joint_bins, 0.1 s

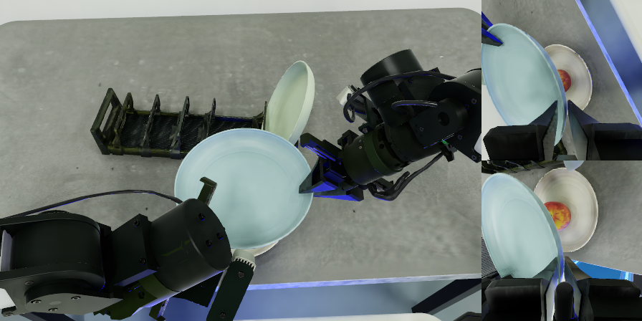R joints 24 71 61 -57 -31 37, 217 -112 164, 8 59 -80, -10 -80 -60, 6. L joints -77 72 58 -45 -26 54, 149 26 163, 52 -34 -78, -66 42 -62, 12. Camera -44 -7 610, 58 -2 -82, -4 -100 0

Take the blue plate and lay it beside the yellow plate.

128 128 128 128 127 128 0 127 127 129 126 128 127 86
